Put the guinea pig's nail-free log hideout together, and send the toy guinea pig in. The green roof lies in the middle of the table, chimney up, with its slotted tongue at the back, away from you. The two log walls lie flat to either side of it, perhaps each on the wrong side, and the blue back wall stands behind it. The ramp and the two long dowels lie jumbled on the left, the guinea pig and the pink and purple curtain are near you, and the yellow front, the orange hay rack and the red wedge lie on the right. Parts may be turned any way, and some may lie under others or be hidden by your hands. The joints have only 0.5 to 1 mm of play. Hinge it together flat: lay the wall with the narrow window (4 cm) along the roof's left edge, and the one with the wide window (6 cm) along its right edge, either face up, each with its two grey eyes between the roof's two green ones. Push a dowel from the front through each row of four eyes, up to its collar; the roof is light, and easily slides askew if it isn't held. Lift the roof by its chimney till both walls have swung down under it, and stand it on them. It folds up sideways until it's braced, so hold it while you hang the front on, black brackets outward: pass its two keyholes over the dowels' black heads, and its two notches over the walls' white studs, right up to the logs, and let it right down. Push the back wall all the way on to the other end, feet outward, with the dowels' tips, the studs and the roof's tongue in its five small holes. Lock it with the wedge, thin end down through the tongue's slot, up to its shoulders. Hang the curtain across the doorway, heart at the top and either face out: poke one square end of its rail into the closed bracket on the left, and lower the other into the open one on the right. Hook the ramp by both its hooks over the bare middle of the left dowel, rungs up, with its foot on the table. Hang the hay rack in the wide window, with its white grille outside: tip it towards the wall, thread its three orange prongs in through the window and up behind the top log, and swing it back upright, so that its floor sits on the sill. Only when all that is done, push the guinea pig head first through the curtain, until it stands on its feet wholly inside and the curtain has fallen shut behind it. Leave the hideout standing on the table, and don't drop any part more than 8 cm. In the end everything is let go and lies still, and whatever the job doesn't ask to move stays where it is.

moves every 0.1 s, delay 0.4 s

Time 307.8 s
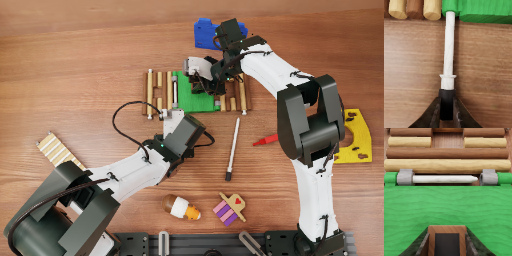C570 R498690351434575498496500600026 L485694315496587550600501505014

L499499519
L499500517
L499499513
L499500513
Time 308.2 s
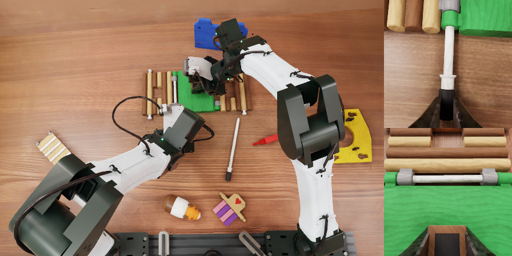C570 R498690351434575498496500600026 L485694319496587550600501505014

L499500511
L500500511499500499490
L500500508
L500500507
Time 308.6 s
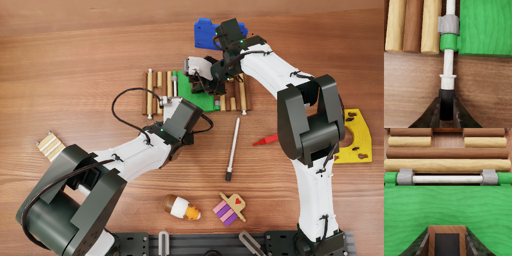C570 R498690351434575498497500600026 L484694323496587550600502504014

L500500506
L500500506
L500500505
L500500503
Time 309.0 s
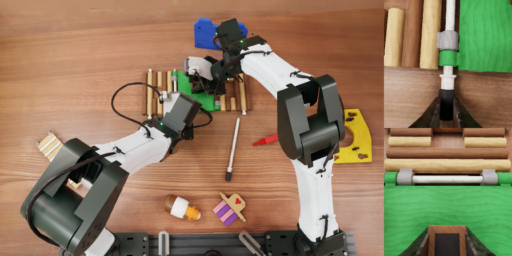C570 R498690351434575498497500600026 L484694327496587550600502504014

hold
hold
hold
R500500499499500500535 L500500501500500499516
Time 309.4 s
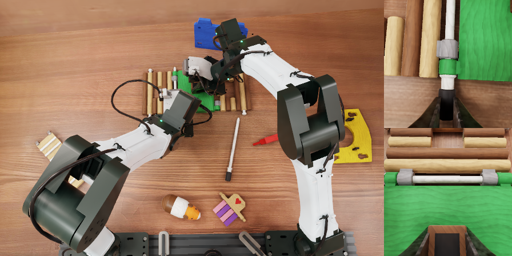C570 R498690351434575498497500600026 L484694328496587550600502504014

R500500499499500500535 L501500501500500499516
R499500499499500501526 L501500500500500500512
R498498499498501502500 L504497499
R498498498497501502500 L504497499
R498498498497501502500 L504497499
R498498499497501502500 L504497499
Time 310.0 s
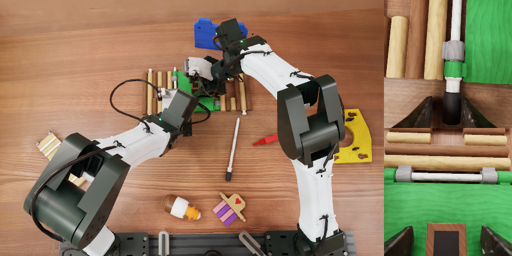C570 R499690351435576499495498600059 L483695329496587549600502505028

R500484504500502502500 L504484500502501499500
R502470509503502503500 L504471502503501498500
R504459510505502503500 L505461507499510499500
R504448511507501503500 L508455513496518500500
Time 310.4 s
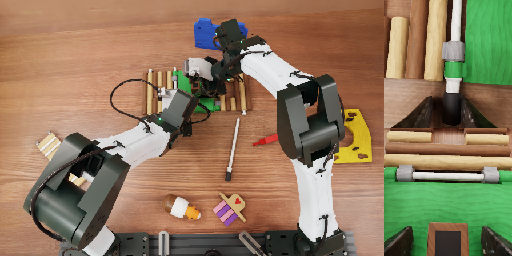C570 R499690351435576498495499600059 L483695329496587549600502505028

R508441509506501503500 L511457519493530500508
R509434509507501503500 L510462522492538500508
R519435500502509497500 L512468522493544498510
R529439491496516491500 L515478520494548497507
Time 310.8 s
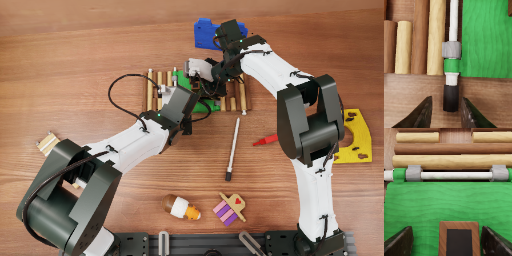C570 R499690349436576494496504600059 L484689329497589545600503501028

R533447484492523485500 L516489516495550495510
R532456480490528482500 L518493514496551493507
R531469478490533480500 L519494513500551490509
R532478476490536478500 L520494514503551488506
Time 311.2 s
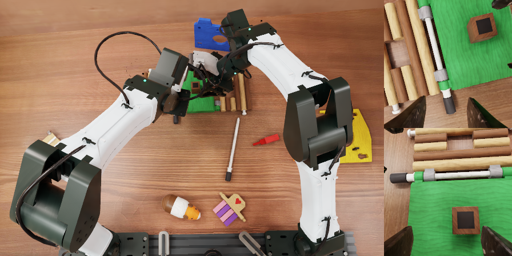C570 R504679346438578492501511599059 L486675337510593536595502470040

R531484474492539477493 L520497513507549485505
R530485473494541477493 L521499513509548483500
R529487472498543479491 L522503511511545482500
R529488471502545480495 L524506511514543480500
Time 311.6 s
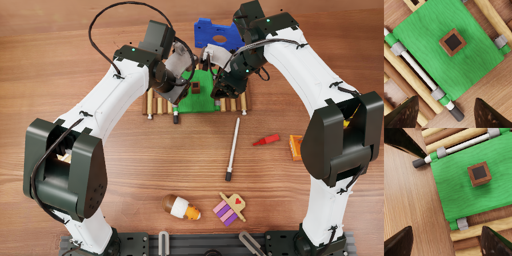C570 R514669339451587494530523593059 L490672343529593522572494431053

R528491469506547482492 L525511508514537481500
R527493468509548484494 L526515505513531483500
R524497464513549487491 L519519502509520487500
R521500461516549489493 L511523498505512491500
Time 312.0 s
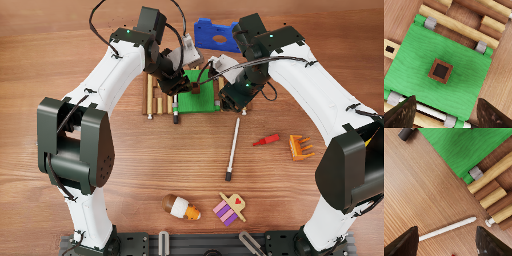C570 R522668327471596498566521572049 L495673348550586511535492407056

R514506454518548493500 L506516495501507495500
R509510450521548497500 L503515489497504497500
R502515452519542499500 L502513489496503497500
R497518457518538500500 L502511489496503497500
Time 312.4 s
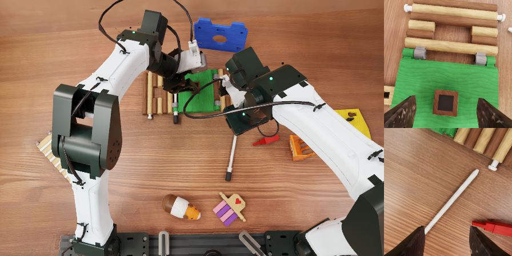C570 R528670313489599511592506538038 L501678351563577507508502400056

R492517469516531501500 L502511490496502498500
R490514476516526503500 L501511490496502498500
R493515492513519504500 L501510492496502498500
R498518502511513503500 L501506495497501499500
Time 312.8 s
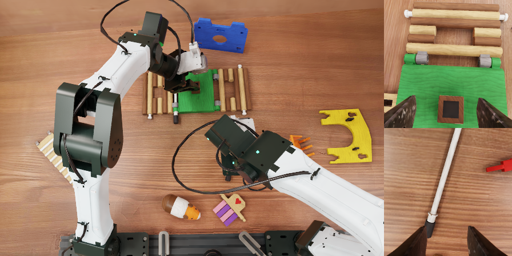C570 R527678292503597525600496504036 L502679351565576507505505400056

R503510507508509501500 L500502497
R504501506507505499500
R501495507507503500500
R501494507507501500500
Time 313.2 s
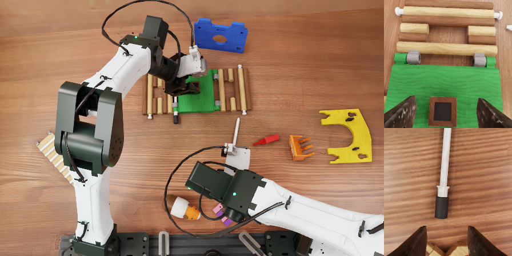C570 R523686282507594533599499484036 L502681350566575504504502400056

R501495507506501500500
R501495507506500500500
R500495506505500500500
R500495504504500500500
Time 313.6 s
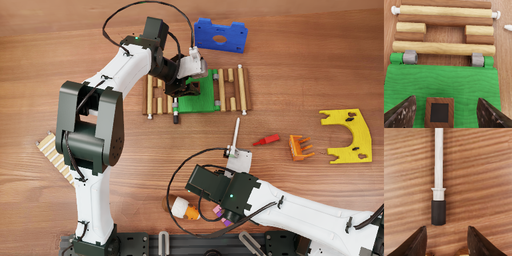C570 R523688282508594534598499479036 L502682349566575503503501400056

R500496503
R499497502
R499498501
hold
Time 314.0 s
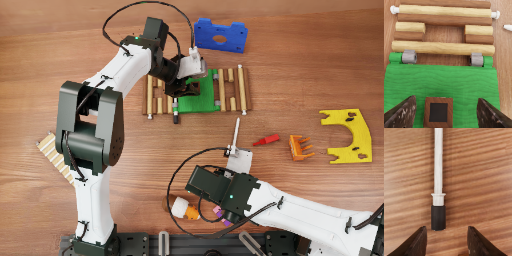C570 R524688283509592537598499479036 L502682349566575503503500400056

hold
hold
hold
R500502500 L500501502
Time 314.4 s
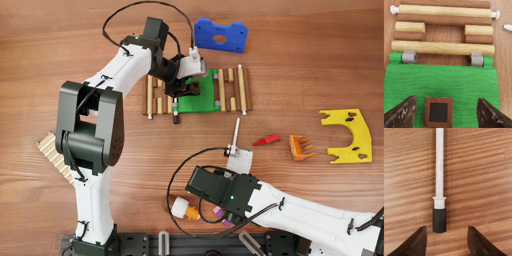C570 R524687284509592539598500479036 L502682349566575503503500400056

R500504501 L500503502
R499509503 L500507503
R499512503 L499511504
R500513502498500498500 L499513504
R502514501498500496500 L499516503
R501514502498500497500 L499518503
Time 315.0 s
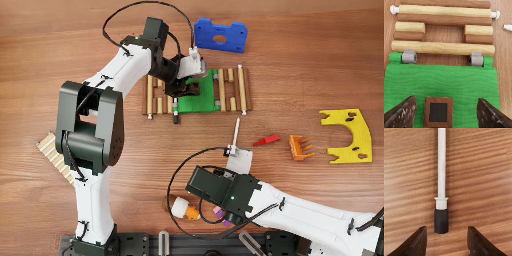C570 R523688284507591540598501479036 L502682349566575503503500400056

R502514502498500497500 L499518503
R503514502498500497500 L498518502
R503512502498500497500 L498516502
R504509502498500497500 L498513501
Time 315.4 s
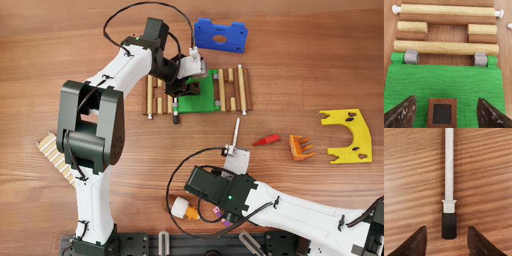C570 R521690285506591540598503479036 L502683350566575503503501400056

R505507501498500497500 L498511501
R505506501498500497500 L498510501
R504506501498500497500 L498509501
R504506501498500497500 L498510501
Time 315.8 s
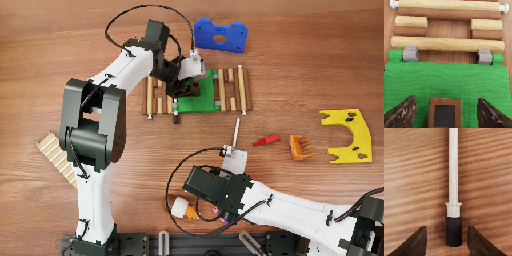C570 R521693285506591541598503478036 L502686350566575503503501400056

R503504500 L498509501
L498508501
L499504501
L499502501
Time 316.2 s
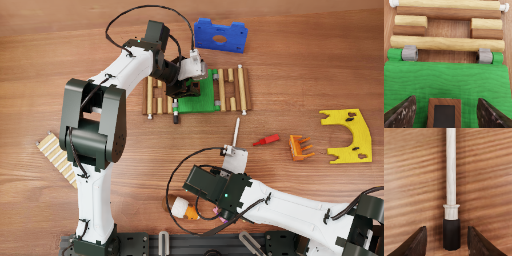C570 R521694286508591540597502478036 L502686350566575503503501400056

hold
hold
hold
R499500500500500500464 L499500500500500500460
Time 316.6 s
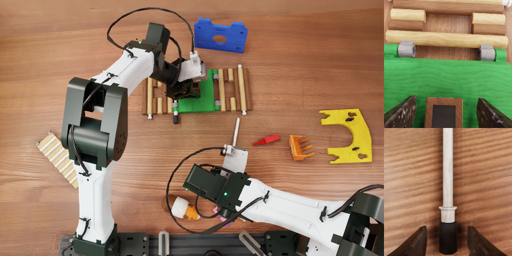C570 R522694286509592539598500478036 L502688350566575502504500400056

R499500500500500500464 L500500500500500500460
R499499500500500500487 L500500500500500500466
R499499500500500500487 L500500500500500500475
R499499500500500500487 L500500500500500500475
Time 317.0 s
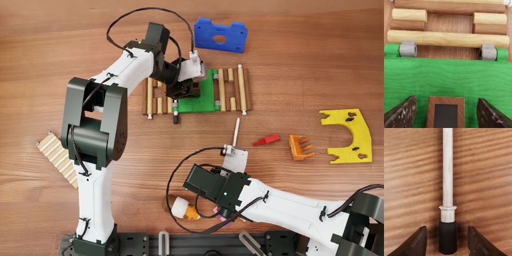C570 R522694286509592539598500478036 L502688350566575503504500400056

L500500500500500500475
hold
hold
R498499501
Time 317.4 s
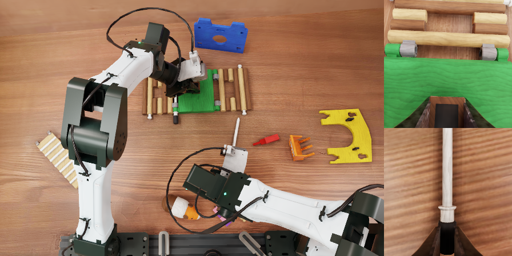C570 R522694286509592539598500478014 L502688350566575503504501400026

R498499501
R498499501
hold
R494492499501496502490
R489485497502492503490
R486489496502484502490 L501501500
R483493495502477501490
R487498498501479500490
R494501499500484498490
R499502502500490499490
R500502505501494499490
R503504506501496499490
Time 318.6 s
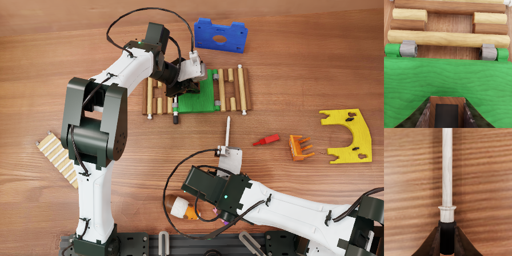C570 R518692285503591540600501491014 L502688351566575503504501400026

R505506507
R506506505
R507506501
R506505499
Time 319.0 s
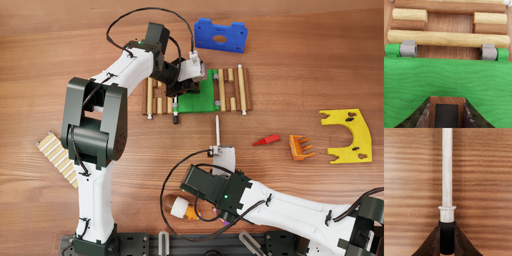C570 R516692286499591541600501501014 L502688351566575503504501400026

R506505498
R506505498
R506505498
R505504498
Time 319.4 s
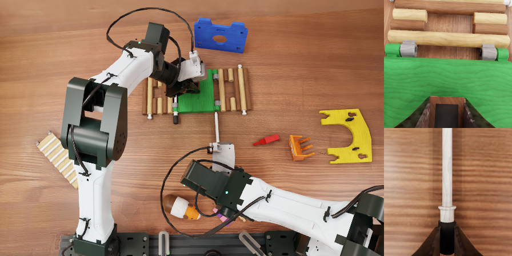C570 R516693288499591542600500503014 L502688351566575503504501400026

R503502499
hold
hold
hold
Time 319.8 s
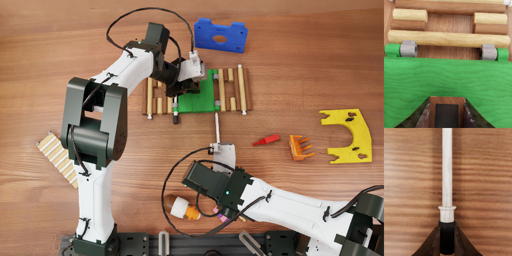C570 R517693288499591541600500503014 L502688351566575503504501400026

hold
R499499501
R499498503
R499498504
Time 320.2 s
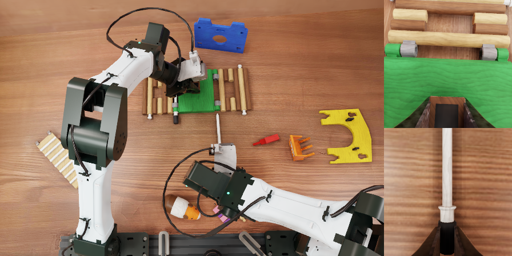C570 R517694288500591541600499503014 L502688351566575503504501400026

R499498505
R498498504
R498498504
R498499503
R498499503
R498499502
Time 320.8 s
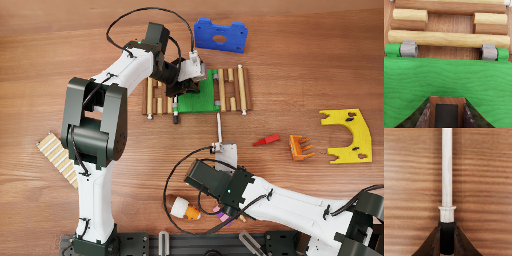C570 R518694289500591541600499503014 L502688351566575503504501400026

R498499502
R498499501
R498499501
R498499501
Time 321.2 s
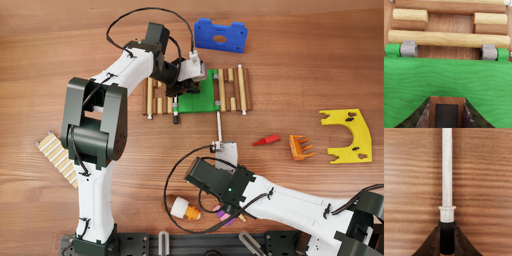C570 R518694289500591541600499503014 L502688351566575503504501400026

R498499501
R498499501
R498499501
R498499501
R498499501
R498499501
R498499501
R498499501
R498498501
R499499501
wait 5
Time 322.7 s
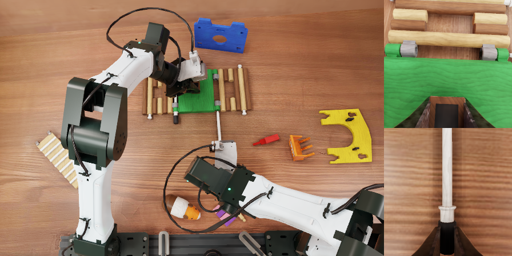C570 R518694290499591541600499503013 L502688351566575503504501400026

R500500501
R499500501
R499500502
R499500502
R500500502
hold
R500500502
R500500503
R499500503
R499500503
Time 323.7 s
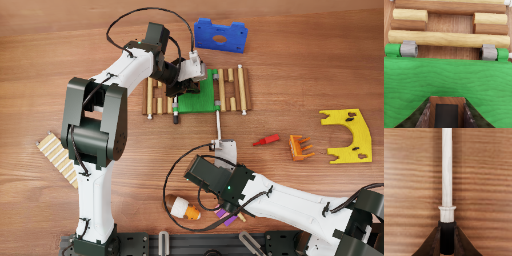C570 R518694290499591541600499503013 L502688351566575503504501400026

R499501503
R499501504
R500501502
hold
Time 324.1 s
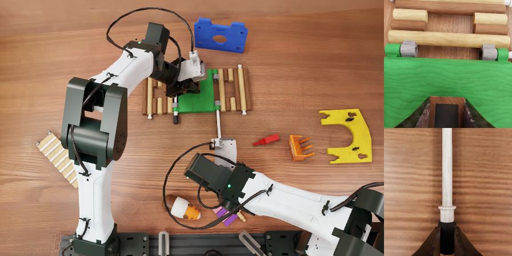C570 R518694291499591541600499503013 L502688351566575503504501400026

hold
hold
R500500503
R500500505
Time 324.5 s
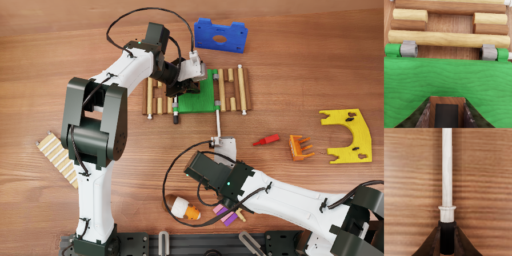C570 R517694292499591541600499503013 L502688351566575503504501400026

R499500512
R499500516
R499500520
R500500521501500499490
R500500522
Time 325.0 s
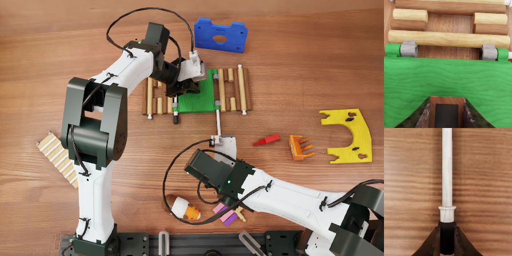C570 R517694294499591541600500503013 L502688351566575503504501400026

R500500522
R501500522
R501500521
R501500515
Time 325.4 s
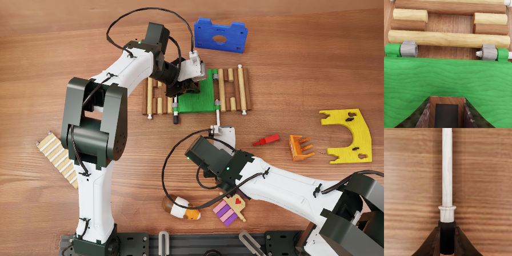C570 R517694300499591541600500502013 L502688351566575503504501400026

R500500513
R500500512
R500500512
R500500509
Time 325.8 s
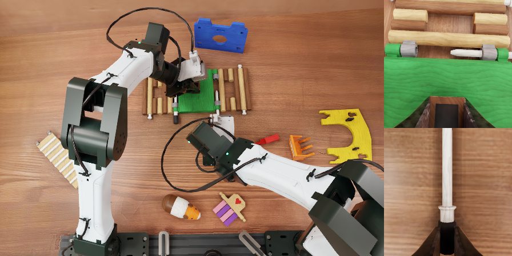C570 R517694307499591542600500502013 L502688351566575503504501400026

R500500508
R500500508
R500500509
R500500508
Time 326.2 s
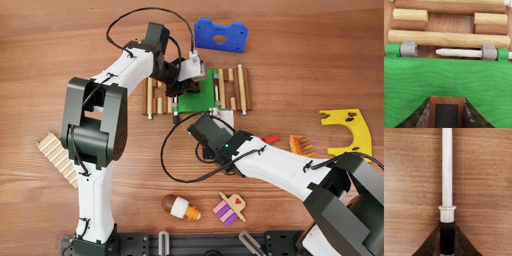C570 R517694311500591542600499502013 L502688351566575503504501400026

R500500507
R500500504
hold
hold
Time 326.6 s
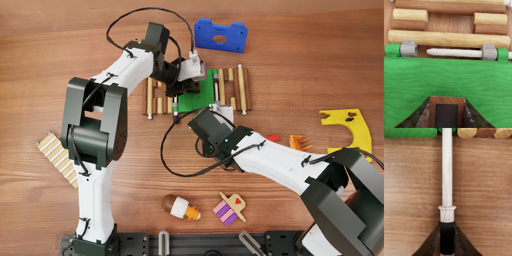C570 R517694314500591542600499502013 L502688351566575503504501400026

hold
R500500502
R500500502
R500500504
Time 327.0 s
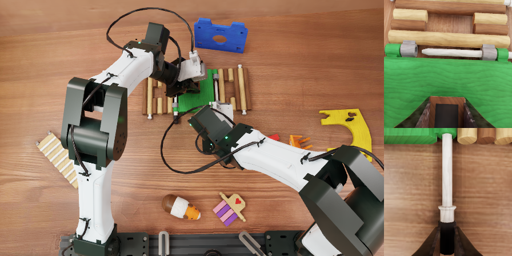C570 R517694315500591542600499503013 L502688351566575503504501400026

R500500506
R501500509
R501500511
R501500514
R501500516
R501500517
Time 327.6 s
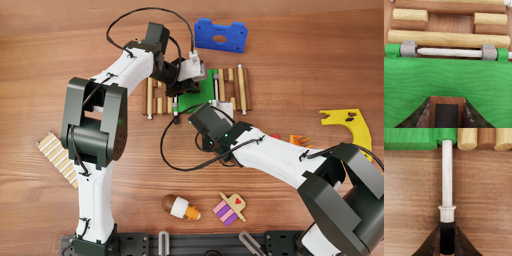C570 R517694317500591542600499502013 L502688351566575503504501400026

R501500516
R502500512
R501500511
R501500509
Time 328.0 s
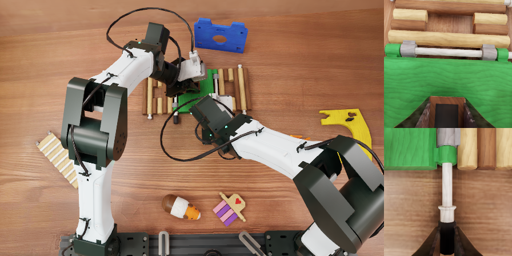C570 R516694322499591542600500502013 L502688351566575503504501400026

R501500509
R501500507
R501500507
R501499507
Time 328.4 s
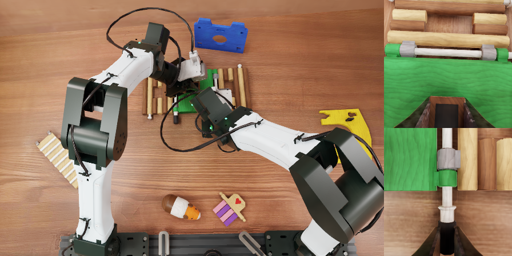C570 R516694325499591542600500503013 L502688351566575503504501400026

R501499505
R501499503
R500500503
R500500503
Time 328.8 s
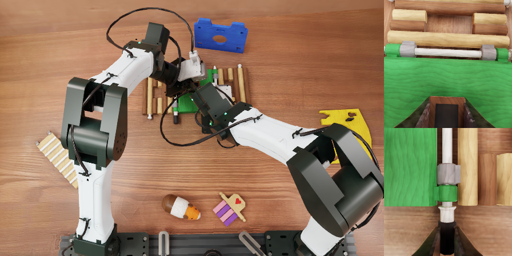C570 R516694329499591542600500503013 L502688351566575503504501400026

R501500503
R501500503
R501500503
R500500503
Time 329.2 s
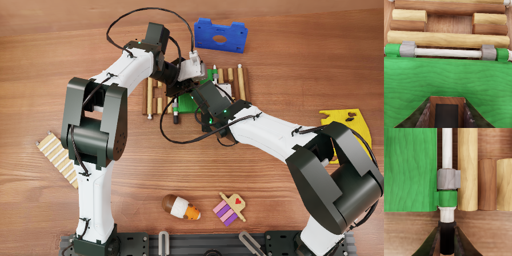C570 R516694329499591542600500503013 L502688351566575503504501400026

R500500502
R500500502
R501500502
R500500502
R500499502
R500499502
R500500502
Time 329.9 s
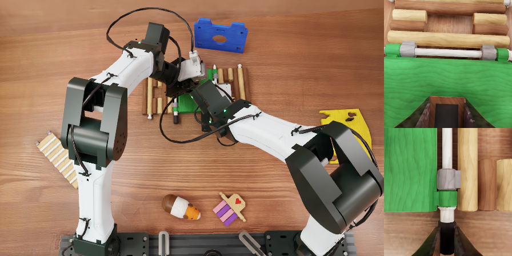C570 R516694329500591541600499503013 L502688351566575503504501400026

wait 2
R500500502501500500515
R501500502501500500515
R501499501501500500512
R501500495
R500501494
R500501494
R500488496501500500500
R500475497502500501500
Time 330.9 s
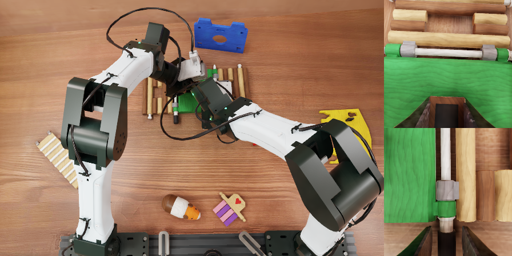C570 R516694332499591543600500502027 L502688351566575503504501400026

R512469494501500500500
R521465495501500501500
R525470495501500500500
R532475497500500500500
R536480495498499499500
R539480495497499499500
